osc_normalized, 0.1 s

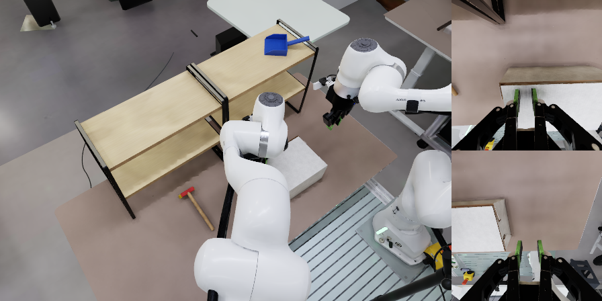R 372 -362 178, 0 0 -100, -3 -100 0, 34. L 428 -73 113, 0 0 -100, -2 -100 0, 27. Camera 9 392 1150, 44 -32 -84, -60 -80 0

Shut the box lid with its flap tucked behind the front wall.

[0.000, 0.000, 0.000, 0.000, 0.000, 0.000, 0.21, 0.000, 0.000, 0.000, 0.000, 0.000, 0.000, 0.39]
